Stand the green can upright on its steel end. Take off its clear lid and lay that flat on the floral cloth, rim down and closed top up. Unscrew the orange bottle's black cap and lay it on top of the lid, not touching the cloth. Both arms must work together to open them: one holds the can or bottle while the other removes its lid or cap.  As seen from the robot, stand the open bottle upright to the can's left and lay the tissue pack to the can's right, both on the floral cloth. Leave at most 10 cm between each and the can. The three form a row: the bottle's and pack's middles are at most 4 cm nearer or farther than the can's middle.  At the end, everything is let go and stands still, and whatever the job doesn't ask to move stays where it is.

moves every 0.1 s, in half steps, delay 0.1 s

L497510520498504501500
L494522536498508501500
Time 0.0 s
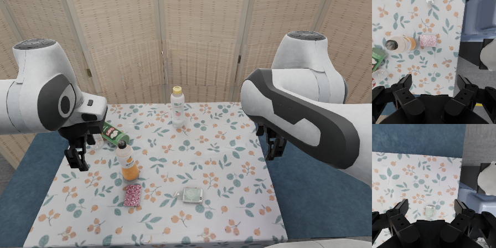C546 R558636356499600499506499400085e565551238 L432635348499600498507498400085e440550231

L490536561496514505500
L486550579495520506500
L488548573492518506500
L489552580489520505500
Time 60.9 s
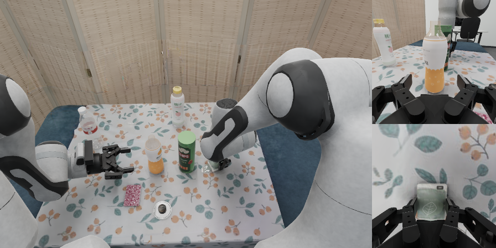C546 R534708392499600500544500410048e561559323 L450684382593521529530500404085e409563313

R499494496
R496494495
R496494495
R499494496
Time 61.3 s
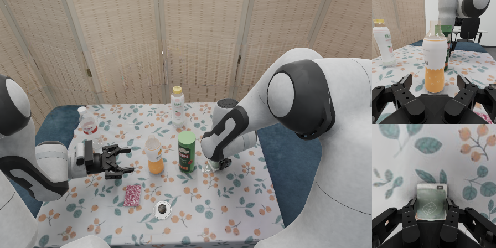C546 R534708392499600500544500410048e561559323 L450684382593521529530500404085e409563313

R502494496
R502496496
R504496495
R502496496
R502496496
R502494496500502497528
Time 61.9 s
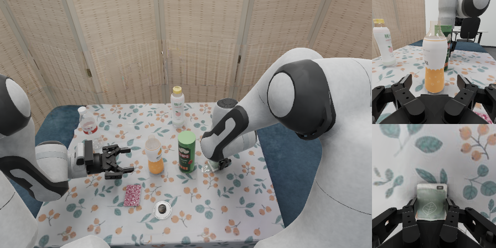C546 R534708392499600500544500410048e561559323 L450684382593521529530500404085e409563313

R502492496500502497528
R502464496500502497528
R502438496500502497521
R511402495499502498509
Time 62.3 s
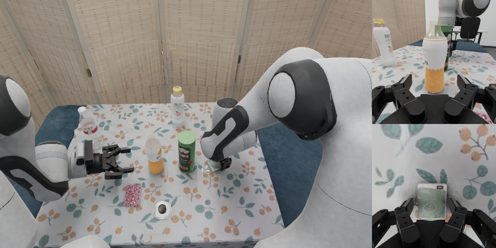C546 R534707393499600500544500410072e561557321 L450684382593521529530500404085e409563313

R521376492
R533368491
R540370491
R536390489
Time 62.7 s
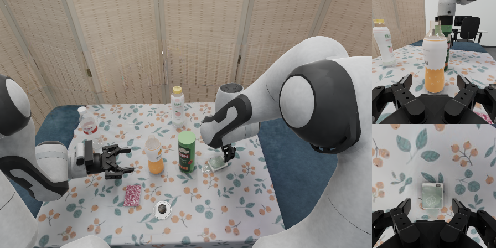C546 R537691394501600500544500410076e561551310 L450684382593521529530500404085e409563313

R528408487
R512444486
R499474488
R492494489496500505500
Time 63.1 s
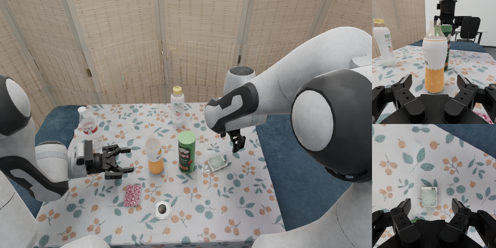C546 R543677394502600501543500410076e560546299 L450684382593521529530500404085e409563313

R487504489496500505500
R487504492496500505500
R486502495497500507500
R489500498497500507500
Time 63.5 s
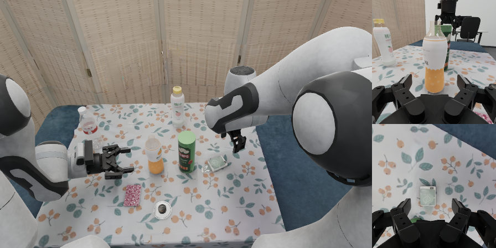C546 R543677393502600501543500410076e559546298 L450684382593521529530500404085e409563313

R493498500
hold
hold
hold
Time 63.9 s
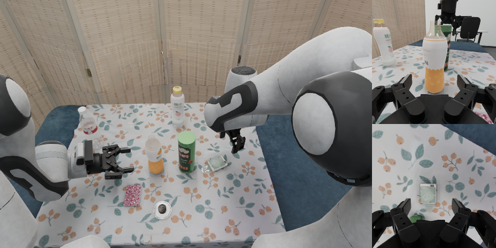C546 R542677392500600500543500410076e559546298 L450684382593521529530500404085e409563313

hold
hold
hold
hold
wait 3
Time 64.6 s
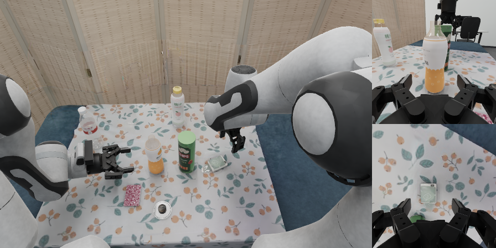C546 R541677392499600500543500410076e559546298 L450684382593521529530500404085e409563313

hold
hold
hold
hold
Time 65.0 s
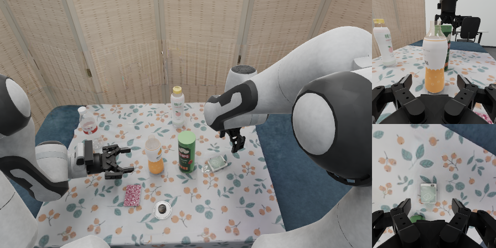C546 R541677393499600500543500410076e559546298 L450684382593521529530500404085e409563313

done
